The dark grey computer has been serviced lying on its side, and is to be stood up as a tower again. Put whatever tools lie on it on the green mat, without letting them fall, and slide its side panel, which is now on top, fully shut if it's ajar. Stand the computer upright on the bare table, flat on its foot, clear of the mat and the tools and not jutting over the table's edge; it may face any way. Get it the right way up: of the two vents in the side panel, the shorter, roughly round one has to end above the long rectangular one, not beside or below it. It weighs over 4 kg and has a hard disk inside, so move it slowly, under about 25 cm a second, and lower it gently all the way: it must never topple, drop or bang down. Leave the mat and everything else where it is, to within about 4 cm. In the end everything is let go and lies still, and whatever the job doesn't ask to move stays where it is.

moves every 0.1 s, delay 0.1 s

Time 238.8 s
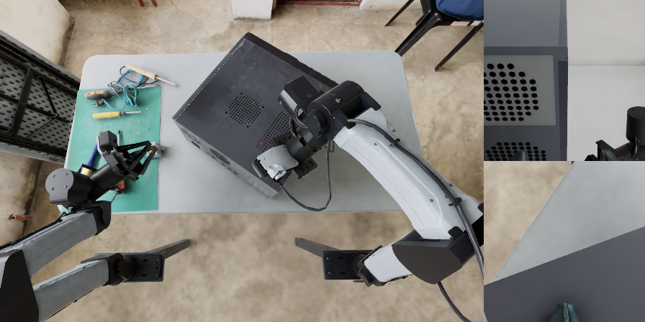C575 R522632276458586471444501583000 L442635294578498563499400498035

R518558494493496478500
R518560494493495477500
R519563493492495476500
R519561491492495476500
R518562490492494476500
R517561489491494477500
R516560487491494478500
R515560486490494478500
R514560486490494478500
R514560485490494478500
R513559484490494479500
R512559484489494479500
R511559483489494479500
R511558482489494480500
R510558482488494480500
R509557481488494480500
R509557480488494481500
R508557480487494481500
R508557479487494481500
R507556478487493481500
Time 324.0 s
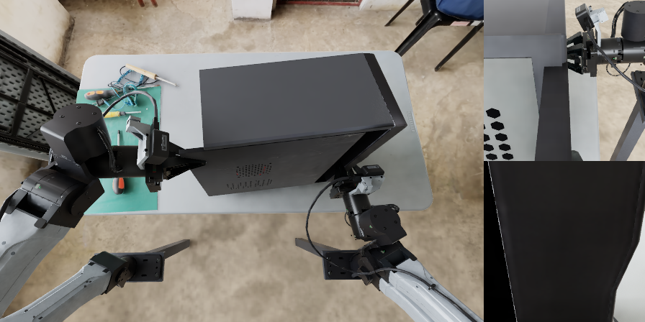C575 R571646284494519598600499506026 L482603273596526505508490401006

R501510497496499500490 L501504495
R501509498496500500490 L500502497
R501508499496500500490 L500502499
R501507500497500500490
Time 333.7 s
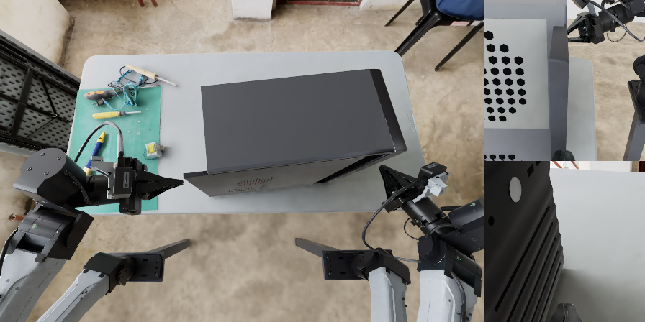C575 R590634277461531587592508538000 L471606264599512508509499400000

R482479507513470500500
R485485507510472501500
R485486506510473502500
R484489504508474503500
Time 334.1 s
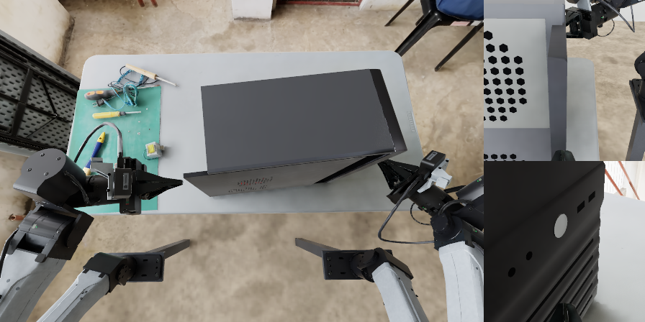C575 R588631282438523575578504563000 L471606264599512509509500400000

R484490502507475504500
R487492498504481504500
R486493492503488505500
R483493487501494505500
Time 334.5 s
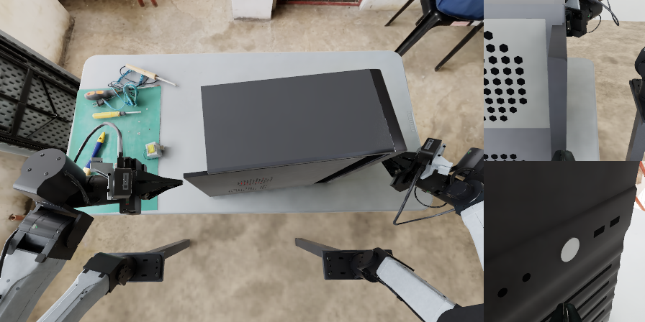C575 R587631287424520561562498578000 L471606264599512509509500400000

R484492489500496506500
R485493491498498506500
R488494494497499507500
R490496495496499507500
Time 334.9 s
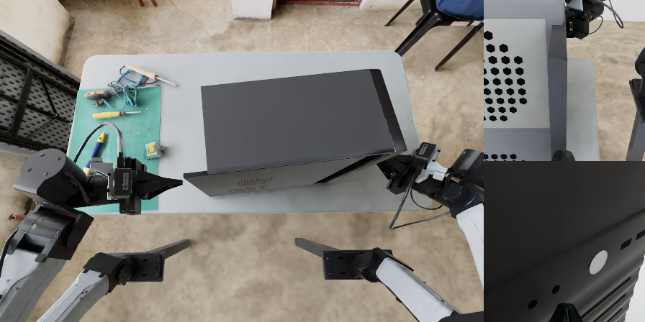C575 R583630284422518559559495580000 L471606264599512509509500400000

R494496497496499506500
R497496498496499505500
R497498497496499505500
R497498496496499505500
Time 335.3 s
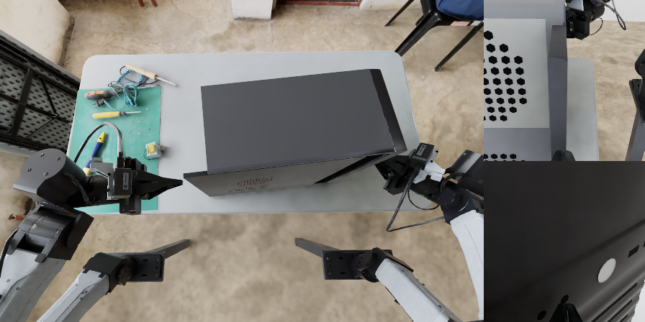C575 R581629284421517559560495580000 L471606264599512509509500400000

R496498496496499505500
R496498496496499505500
R497499496497499504500
R498499497498499503500
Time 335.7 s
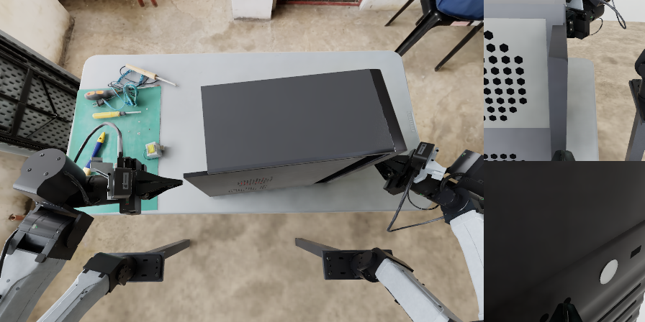C575 R581629284421517559559499580000 L471606264599512509509499400000

R499500498
hold
hold
hold
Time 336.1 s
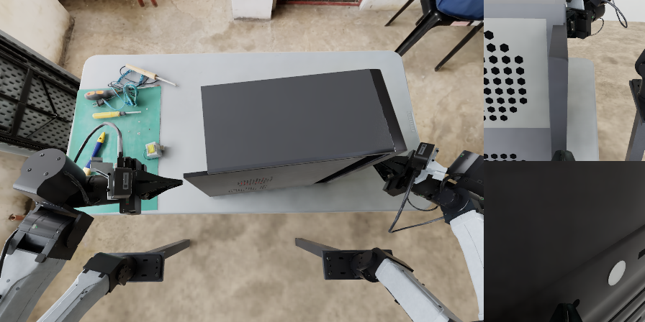C575 R580629283420516558559502581000 L471606264599512509509499400000

hold
R498500500 L503501501
R495500500 L506501502
R495500500 L509500502
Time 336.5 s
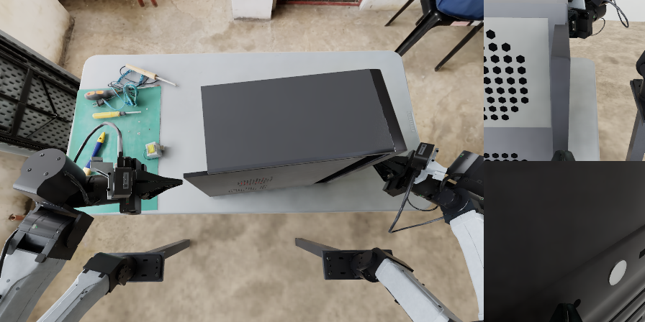C575 R580629283420516558559503581000 L471606264599512509510499400000

R497499501 L510501502
R499498503 L510501501
R499499501501500499500 L510501501501501500500
R497499499501499500500 L508501500501502500500
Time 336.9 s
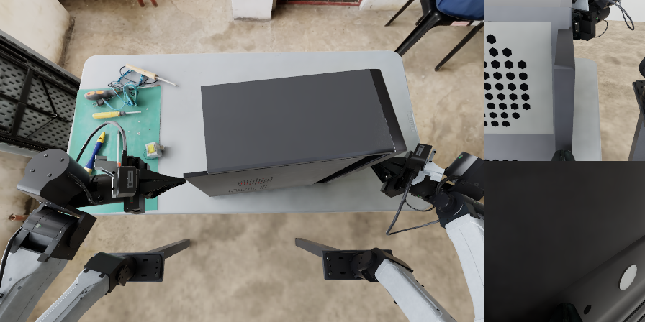C575 R579629283419515557558503581000 L473606264599512510510499401000

R496499498500498501500 L508501499
R495498497500497502500 L507500499501503500500
R494498496500497502500 L508500498501503500500
R494498496500497502500 L508500499501503500500
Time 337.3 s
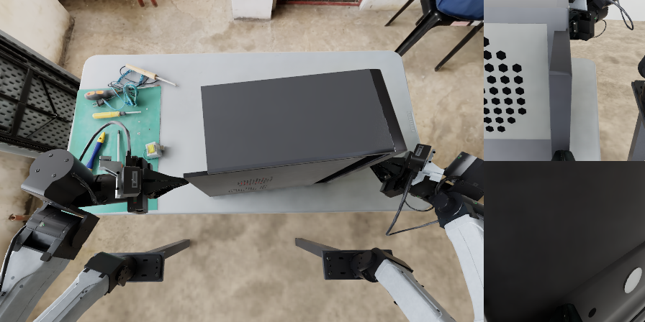C575 R578629282419514557557503582000 L474607264599512509509499400000

R493497496500497503500 L510499499501503500500
R493497496500497503500 L512499499502503500500
R494497496500497503500 L514499499501503499500
R493498496500497502500 L517499499501503499500
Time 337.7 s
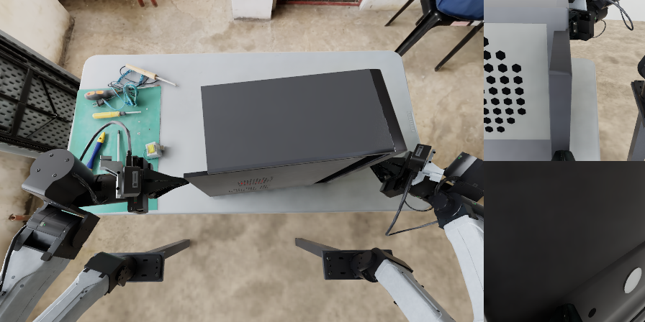C575 R578629282419514557558503582000 L474607264599512509509499400000

R493497496500497502500 L519499499501503500500
R494498496500497502500 L519499499502503500500
R494498496500497502500 L519499499502503500500
R494498496500497502500 L519499499501503500500
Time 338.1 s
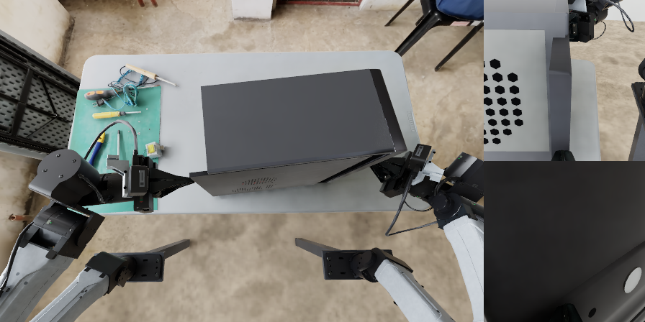C575 R578629282419514557558503582000 L476607265599512509509500400000

R494498496500497502500 L519499499
R494498496500497502500 L520499499
R494498496500497502500 L520499499
R494498496500497502500 L520499499
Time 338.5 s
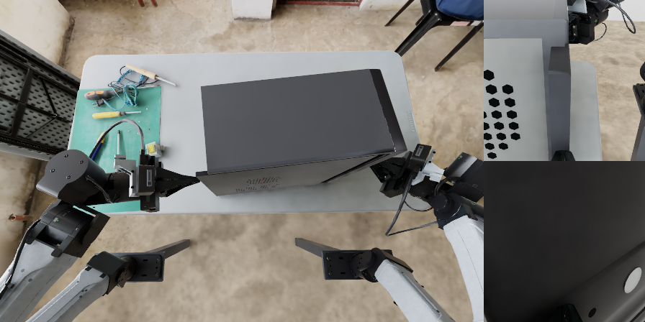C575 R578629282419514557558503582000 L480607265599512509509500400000

R494498496500497502500 L519499499
R494498496500497502500 L518499499
R494498496500497502500 L518499499
R494498496500497502500 L517499498
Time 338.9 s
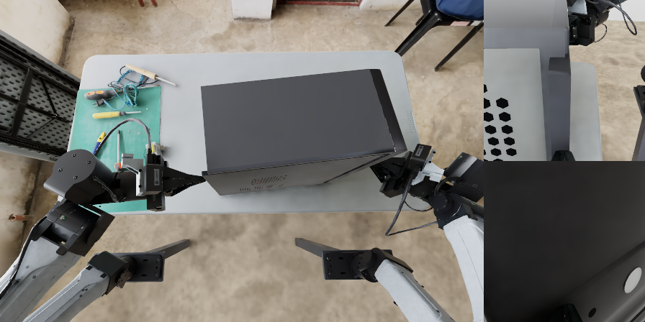C575 R578629282419514557558503582000 L482607265599512508508500400000

R494498496500497502500 L516499498
R494498496500497502500 L515499498
R494498496500497502500 L515499498
R494498496500497502500 L515499498
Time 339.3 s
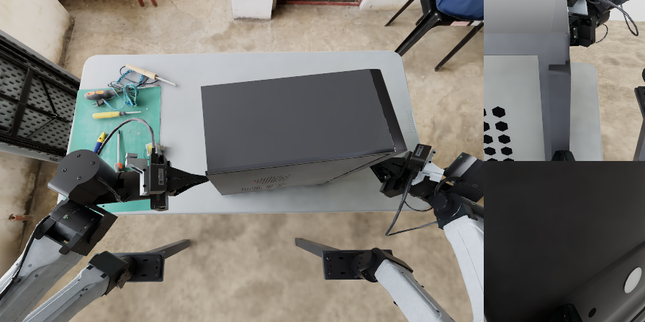C575 R578629282419514557558503582000 L484607265599512509509500400000

R494498496500497502500 L514499498
R494497496500497502500 L513499498
R494497496500496502500 L513499498
R493497496500496502500 L512499498
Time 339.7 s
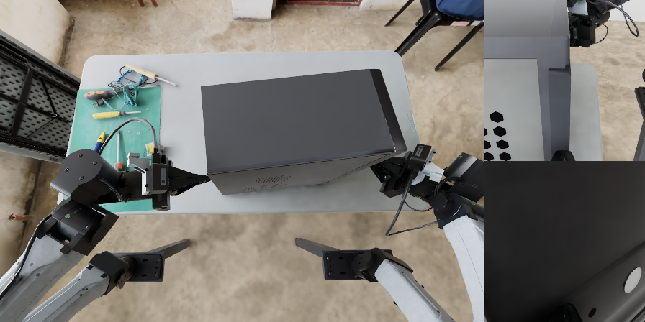C575 R578629282419514557558503582000 L484607266599512509509500400000

R494497496500497502500 L512499498
R497498498500498501500 L509500499500502500500
R500499501500500500500 L506500500500501500500
R502500502500501499500 L504500501
R504501504500502497500 L502501502500500500500
R504501504500502497500 L502501501
R504501503500502498500 L499501501
R504501504500502498500 L496501500
R504501504500502498500 L494501499
R504501504500502497500 L495501499
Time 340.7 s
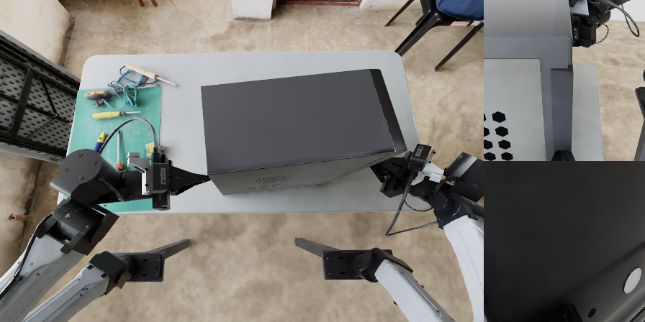C575 R578629282419514557558502582000 L484607266599512509509500400000

R504501504500502497500 L497501497
R503501503500502498500 L500501495
R503501503 L500502495
R503501503 L500501495
